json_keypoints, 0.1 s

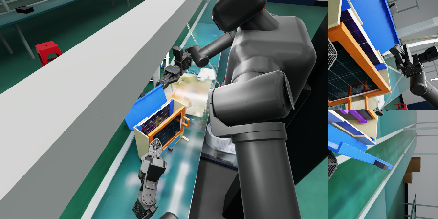R 372 -104 243, 21 96 -18, 98 -21 2, 0. L 252 156 192, 29 -95 -7, -93 -27 -27, 0. Camera 47 545 788, 29 -67 -69, -92 -40 0
{"right": {"points": [346.5, -219.7, 265.3, 361.8, -102.4, 243.1, 381.4, -106.5, 243.5]}, "left": {"points": [217.2, 270.3, 200.7, 243.1, 153.2, 189.6, 261.6, 158.5, 195.1]}}

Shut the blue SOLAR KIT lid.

{"right": {"points": [328.7, -214.2, 282.4, 343.7, -96.9, 259.6, 363.2, -101.0, 260.0]}, "left": {"points": [216.9, 270.3, 200.5, 243.0, 153.3, 189.6, 261.5, 158.6, 195.0]}}
